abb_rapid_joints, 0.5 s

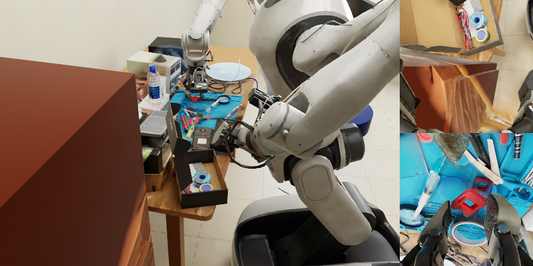R joints -127 31 102 -124 -28 -25 43, 284 -318 72, 1 1 -100, 100 -5 1, 40. L joints 51 43 -22 -128 82 -16 52, 213 323 261, 28 -71 -64, -86 11 -50, 120. Camera 349 1063 786, -5 -84 -54, -100 6 0
T_ROB_R: MoveAbsJ [-126.6,31.5,101.8,-123.5,-28.0,-24.6,42.7], vmax, fine, tool0;
T_ROB_R: g_MoveTo 39.5;
T_ROB_L: MoveAbsJ [50.9,43.0,-22.1,-128.3,82.1,-15.6,51.7], vmax, fine, tool0;
T_ROB_L: g_MoveTo 120.3;

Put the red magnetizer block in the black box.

T_ROB_R: MoveAbsJ [-135.5,42.4,113.2,-125.4,-19.3,-16.9,45.0], vmax, fine, tool0;
T_ROB_R: g_MoveTo 5.3;
T_ROB_L: g_MoveTo 120.6;
